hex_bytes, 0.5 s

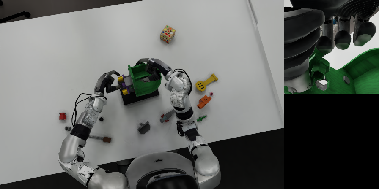R -5 648 242, -82 54 -21, 26 2 -97, 49, tips -11 -71 135, -13 -134 134, 2 -77 89, 16 -82 84, 33 -86 75. L -98 746 247, 82 50 28, -28 -6 96, 34, tips -6 74 135, -8 120 133, 3 80 84, 18 83 80, 32 84 73. Camera 864, 0 97 24, 100 0 0

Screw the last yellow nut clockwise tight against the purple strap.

8008008008008008009A78008008008008008008008008008008008008008008007F48007FEA0B7FD4448E3800800800800800800800800800800800800800800800
